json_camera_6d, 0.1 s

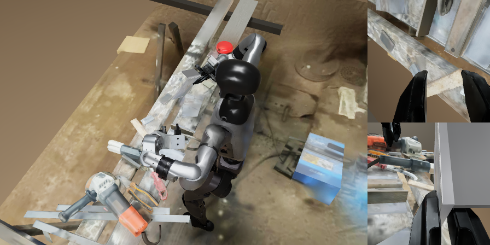R 42 -166 1274, -72 56 -40, -67 -72 19, 6. L -72 54 1144, 17 -5 98, -5 100 6, 29. Camera 1101, 0 -56 -83
{"right": {"position": [0.042, -0.166, 1.274], "rotation": [0.184, -0.406, -0.895, -0.665, -0.722, 0.191], "gripper": 0.006}, "left": {"position": [-0.072, 0.054, 1.144], "rotation": [0.984, 0.063, -0.165, -0.054, 0.997, 0.057], "gripper": 0.029}}

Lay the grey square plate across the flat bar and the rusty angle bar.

{"right": {"position": [0.029, -0.156, 1.265], "rotation": [0.367, -0.284, -0.886, -0.642, -0.767, -0.020], "gripper": 0.000}, "left": {"position": [-0.072, 0.054, 1.144], "rotation": [0.984, 0.063, -0.165, -0.055, 0.997, 0.057], "gripper": 0.030}}
